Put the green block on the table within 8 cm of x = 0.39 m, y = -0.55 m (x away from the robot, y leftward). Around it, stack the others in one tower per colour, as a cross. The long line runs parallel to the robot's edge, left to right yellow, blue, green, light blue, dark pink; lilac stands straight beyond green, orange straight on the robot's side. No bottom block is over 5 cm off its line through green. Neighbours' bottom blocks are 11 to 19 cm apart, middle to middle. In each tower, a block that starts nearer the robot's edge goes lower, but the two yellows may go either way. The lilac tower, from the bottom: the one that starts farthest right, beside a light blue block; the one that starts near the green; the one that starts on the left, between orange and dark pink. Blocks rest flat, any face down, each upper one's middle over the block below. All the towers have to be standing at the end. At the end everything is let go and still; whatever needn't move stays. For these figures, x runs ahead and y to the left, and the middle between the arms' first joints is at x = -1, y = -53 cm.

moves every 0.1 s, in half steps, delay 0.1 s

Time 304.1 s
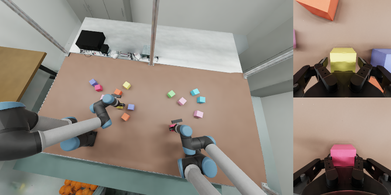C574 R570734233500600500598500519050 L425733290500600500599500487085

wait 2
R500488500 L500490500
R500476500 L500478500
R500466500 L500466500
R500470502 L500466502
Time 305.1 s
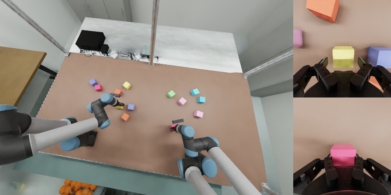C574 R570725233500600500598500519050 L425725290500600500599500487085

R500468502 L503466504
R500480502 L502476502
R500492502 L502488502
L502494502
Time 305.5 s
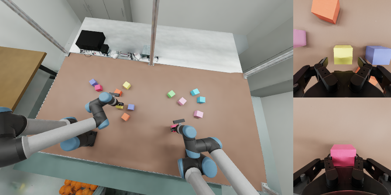C574 R570721233500600500598500519050 L425721290500600500599500487085

L502496502
L502496502
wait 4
L516500485500508500500
L548500442500528500500
L583502389500552500500
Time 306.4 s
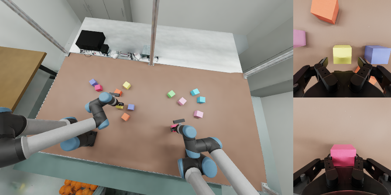C574 R570721233500600500598500519050 L428720287500600500598500482085

L599502350500568500500
L586504348500566500500
L556502386500548500500
L524502443500524500500
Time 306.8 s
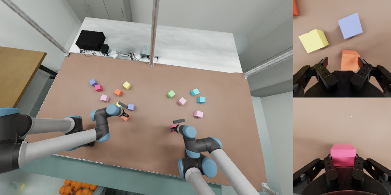C574 R570721233500600500598500519050 L443720262500600500584499446085

L507502482500508500500
L499504496
L499504496
L499502496
L499502496
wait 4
R495496519500504500490
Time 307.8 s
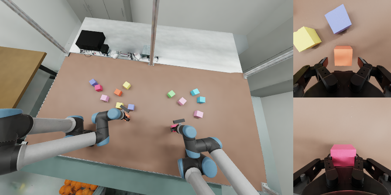C574 R570721233500600500598500519050 L444720260500600500583499444085

R479486565500514500490
R460480625500528500490
R439484668500538500490
R429500680500540500490
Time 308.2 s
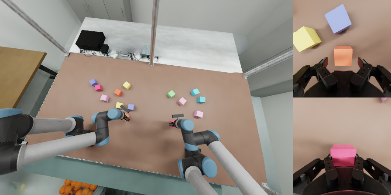C574 R564718252500600500600500504050 L444720260500600500582499443085

R429514657500534500490
R448518607500524500490
R474510547500510500490
R492502510
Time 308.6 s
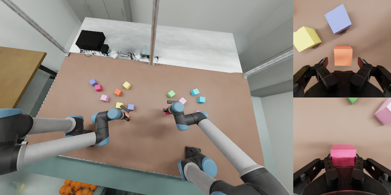C574 R554720274500600500599500487050 L444720260500600500582499443085

hold
hold
hold
R498512500 L502512498
R500524500 L501524496
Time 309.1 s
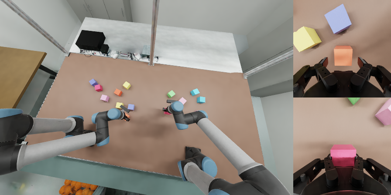C574 R554721274500600500599500488050 L444721260501600500582499443085

R500534500 L499534496
R500534498 L500534498
R500534498 L500532500
R500534498 L500532500
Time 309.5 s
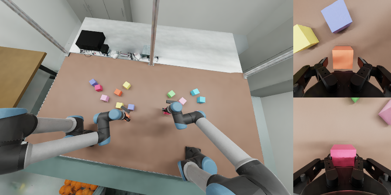C574 R554726274500600501599500488050 L444727260501600500582499443085

R502536498 L500532500
R502536498 L500532500
R500528498 L500524500
R500518498 L498518500
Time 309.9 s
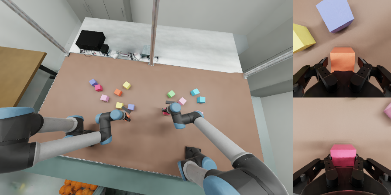C574 R554732274500600501599500488050 L444732260501600500582499443085

R500510498498502500536 L498508500500500502460
R502506498498500500536 L500504500500500502460
R502504498500500500536 L500500500500498500460
R502502500500500500527 L502500502500498500460
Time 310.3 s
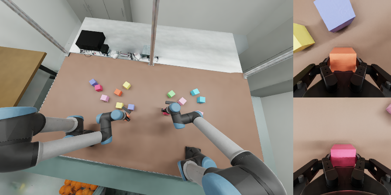C574 R554733274500600500599500488070 L444733259500600500582500443055

R500502500500502500515 L500500502500498500460
L500498502500500500460
L500498502500500500460
L500498502500500500460
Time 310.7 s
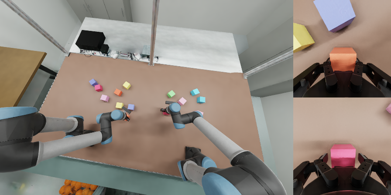C574 R554733274500600500599500487085 L444733259500600500582500443053

hold
hold
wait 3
R500488500 L500488502
R500476500 L500476502
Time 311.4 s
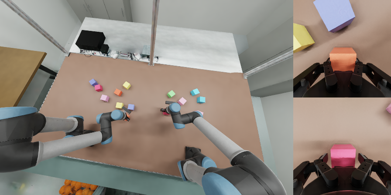C574 R554733274500600500599500487085 L444733259500600500582500443053

R500466500 L500466502
R500468500 L500468502
R500466502 L500468502
R498464502 L500468502
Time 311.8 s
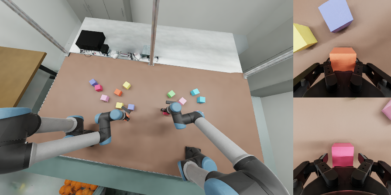C574 R554728273500600500599500487085 L444727259499600500582500443053

R499462504 L500466502
R498462502 L500466502
R500464502 L502468502
R500476502 L502480502
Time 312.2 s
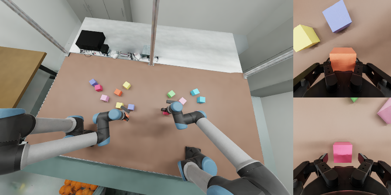C574 R554722274500600500599500487085 L444722259499600500582500443053

R501488504 L502492502
R499494504
R498494502
R500496502
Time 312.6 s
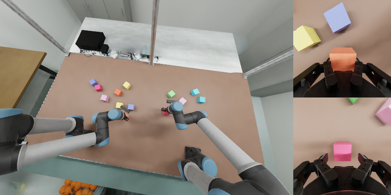C574 R554721274500600500599500487085 L444721259500600500582500443053

hold
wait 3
R499498506500496500500
R502498522500490500500
R508496543500482500500
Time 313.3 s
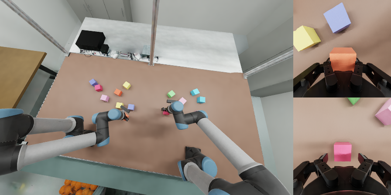C574 R554720275500600500599500489085 L444721259500600500582500443053

R514498565500474500500
R519498582500466500500
R524500595498460500500
R531502604498456500500
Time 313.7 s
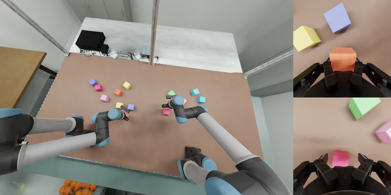C574 R557719289500600501600500509085 L444721260500600500582500443053

R536504607498452500500
R540508607500452500500
R541508604500454500500
R542510596498456498500
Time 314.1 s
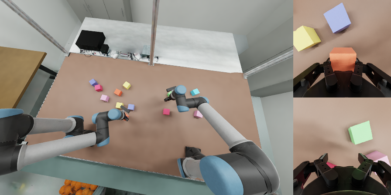C574 R563719309499600501592500538085 L444721260500600500582500443052

R542512584498460498500
R537512568498466500500
R530512551500476500500
R518510533500486500500
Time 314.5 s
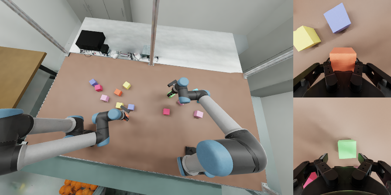C574 R570720323499600500581500558085 L444721260500600500582500443052

R510508512498494498500
R505506503
R502506500
R502506500
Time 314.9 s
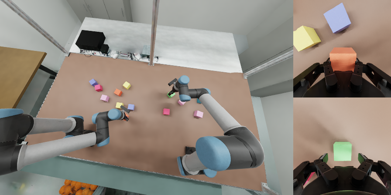C574 R571720324500600500580500560085 L444721260500600500583500443052

R502506500
R502506500
R502504500
hold
hold
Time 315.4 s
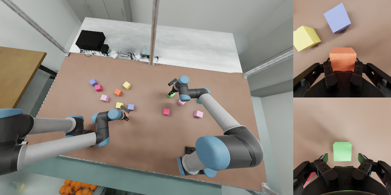C574 R571721324500600499580500560085 L444721260500600500583500443052

L510498498500496500490
L542496494500486500490
L583492489500474500490
L622494478500462500490
L640496466500456500490
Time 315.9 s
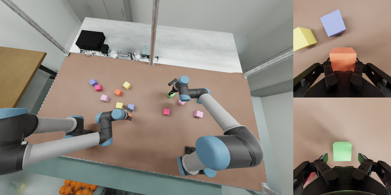C574 R571721324500600499580500560085 L457719259500600500590500457052

L645500457500454500490
L634502453500460502490
L610506456500466502490
L571506465500480502490
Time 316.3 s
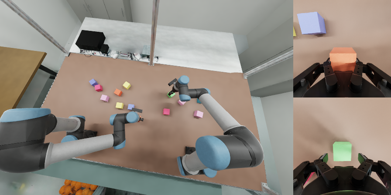C574 R571721324500600499580500560085 L481719253500600500599500483052

L531506478500492500490
L508504486
L502502489
L500502490
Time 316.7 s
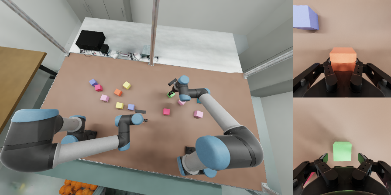C574 R571721324500600499580500560085 L485720252501600500599499488053

L500502490
L501502492
L501500494
hold
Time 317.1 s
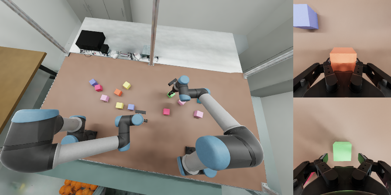C574 R571721324500600499580500560085 L485720250500600500599500487053

hold
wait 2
R500512500 L500512500
R498524500 L500524500
R498532500 L500534500
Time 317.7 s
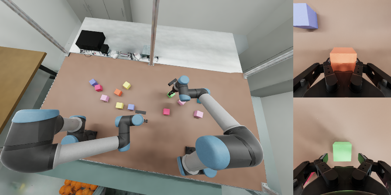C574 R571723324500600499580500560085 L485722250500600500599500487053

R500532500 L498534500
R500534498 L498534500
R500534498 L500534500
R498534498 L500534500
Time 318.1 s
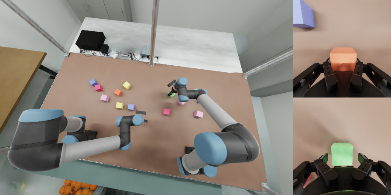C574 R571729324500600499580500560085 L485727250500600500599500487053

R498532500 L500534500
R498524500 L498526500
R498516500 L500518500
R498508498502500500460 L498508500500500500531
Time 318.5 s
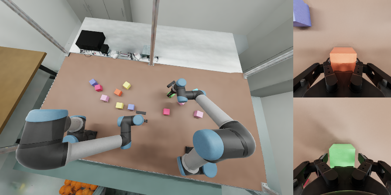C574 R571733325500600499580500560085 L485732250500600500599500487053

R498504498502500500460 L500506500500500500531
R498500498500500500460 L500502500500500500531
R498498500500500502460 L500502500500500500525
R498498500500500502460 L500500500500500500513
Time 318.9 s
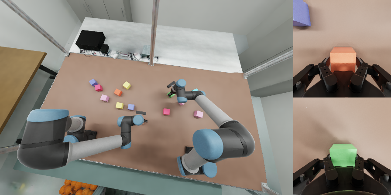C574 R571734324500600499580500560052 L485733250500600500599500487084

R498498500500500500460
R500496500500500500460
hold
hold
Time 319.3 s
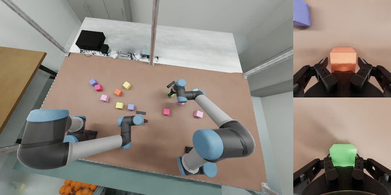C574 R571734324500600500580500560052 L485733250500600500599500487085

hold
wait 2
R500486500 L500488502
R500476500 L500476502
R500466500 L500466500
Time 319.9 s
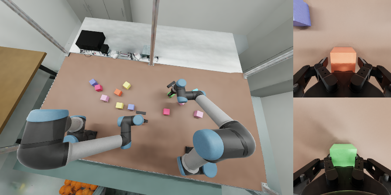C574 R571732324500600500580501560052 L485731250500600500599500487085

R500468502 L500468500
R500468502 L502466502
R500468502 L502466502
R500464502 L502462502
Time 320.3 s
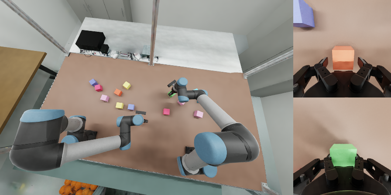C574 R571727324500600500580501560052 L485726250500600500599500487085

R500464502 L500464502
R500468502 L500466502
R500480500 L500478502
R500490502 L500488502
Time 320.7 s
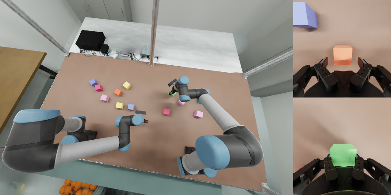C574 R571721324500600500580501560052 L485720250500600500599500487085

L500496502
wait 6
L496500511
L486500535500502500500
L473500574500506500500
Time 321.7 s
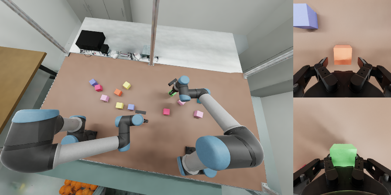C574 R571721324500600500580500560052 L485720252500600500599500486085

L453502612500510500500
L433504642500512500500
L411504661500514500500
L393504672500516500500
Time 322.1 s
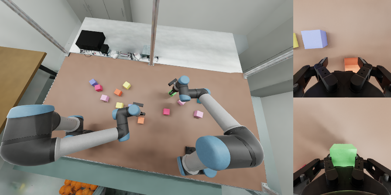C574 R571721324500600500580500560052 L474720274500600500598500478085

L375506675500516500500
L358506670500516500500
L348506660500516500500
L343506643500516500500
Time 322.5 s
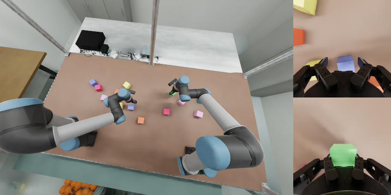C574 R571721324500600500580500560052 L451720305501600500594500467085

L346506624500516500500
L354506602498514502500
L374506580498512500500
L401504557500508500500
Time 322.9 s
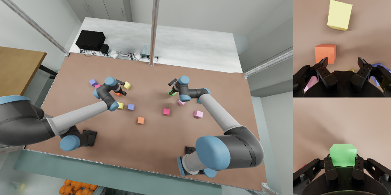C574 R571721324500600500580500560052 L425721325500600500591500458085

L437506532
L468504514
L487504504
L492504501
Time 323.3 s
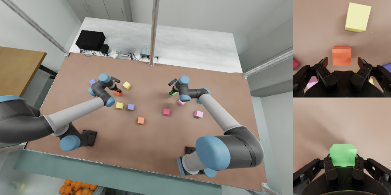C574 R571721324500600500580500560052 L418721329501600500590500456085

L492504501
L494504501
L494502501
hold
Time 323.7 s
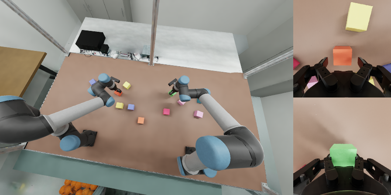C574 R571721324500600500580500560052 L418721329501600500590500456085

hold
hold
hold
R475500494500494500490
R409500478500476500490
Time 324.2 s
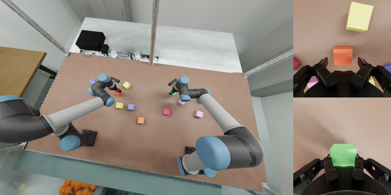C574 R570721324500600500580500561052 L417721329500600500590500456085

R322500451500454500490
R249500416500434500490
R211502378500424500490
R310504409500448498490
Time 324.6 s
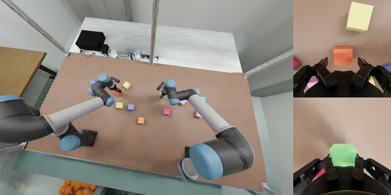C574 R531720311499600501553500585052 L417721329500600500590500456085

R320506393498450498490
R323508376498446498490
R293508345498438500490
R370508390500458500490
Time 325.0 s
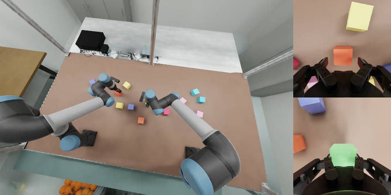C574 R497719289499600500521500598051 L417721329500600500590500456085

R441508446500482498490
R485508484
R500510498
R500510498
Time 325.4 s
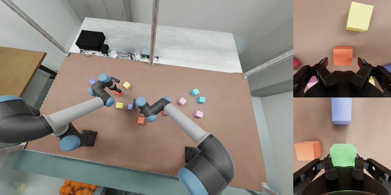C574 R489719283500600500513500599052 L417721329500600500590500456085

R500510498
R500508498
R500506498
hold
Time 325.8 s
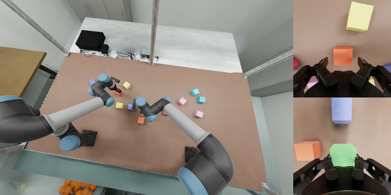C574 R489720282500600500513500599052 L417721329500600500590500456085

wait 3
R500512500 L500512498
R500522500 L499522496
R500532500 L500530498
R502534498 L502530500
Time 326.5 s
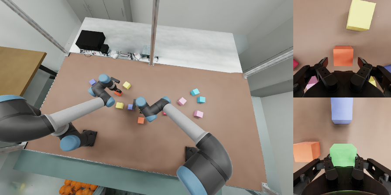C574 R489723282500600500513500599052 L417724329500600500590500457085

R502534498 L502532500
R502534498 L502532500
R500534500 L502532500
R500534500 L504532499
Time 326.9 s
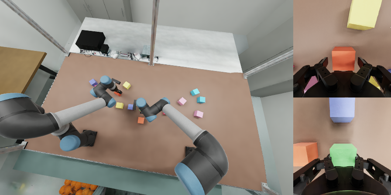C574 R489729282500600500513500599052 L417730329500600500590500457085

R500524500 L502524500
R502516498 L502516500
R502508498500500500534 L504506499500500500460
R502504498500500500534 L504502499500500500460
